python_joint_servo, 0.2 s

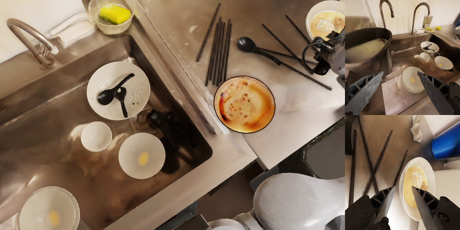R joints -35 24 3 -97 44 20 8, 308 -667 222, 55 -42 -72, 30 -71 64, 36. L joints -1 55 4 -128 -62 25 -44, 249 405 327, 75 -29 -60, -37 -93 -1, 78. Camera 87 -9 1111, 28 -16 -95, -51 -86 0
right.servo_j([-0.603, 0.417, 0.050, -1.697, 0.771, 0.350, 0.132])
right.gripper.move(0.036)
left.servo_j([-0.019, 0.968, 0.078, -2.235, -1.083, 0.444, -0.774])
left.gripper.move(0.078)

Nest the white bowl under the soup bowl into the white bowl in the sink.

right.servo_j([-0.605, 0.400, 0.042, -1.678, 0.768, 0.342, 0.128])
